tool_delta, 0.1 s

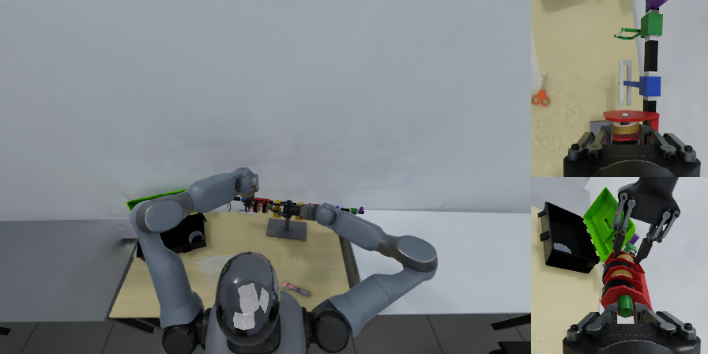R 1 940 649, -82 40 42, 14 -57 81, 21. L -98 931 664, 4 96 29, 14 -29 95, 34. Camera 1242, -2 74 68, 100 3 0

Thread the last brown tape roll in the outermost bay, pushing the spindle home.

R500499491500500500519 L501499503499500500513
